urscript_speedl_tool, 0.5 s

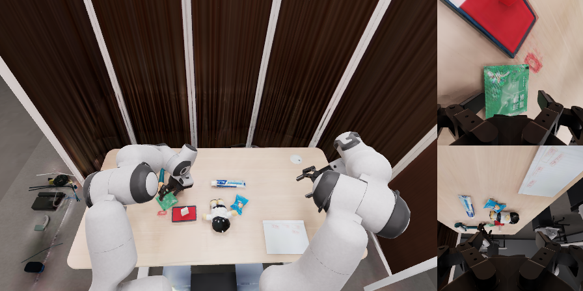R 419 913 572, -80 57 -18, 22 0 -98, 85. L -237 1107 616, -40 84 -36, -64 -54 -55, 85. Camera 1128, 2 74 67, 100 -3 0

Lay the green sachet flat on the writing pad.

speedl(in_tool([0.000, 0.000, 0.000, 0.00, 0.00, 0.00]), a=5) # right
rq_move(0) # right
speedl(in_tool([0.002, 0.068, 0.044, 0.00, 0.20, -0.32]), a=5) # left
rq_move(1) # left
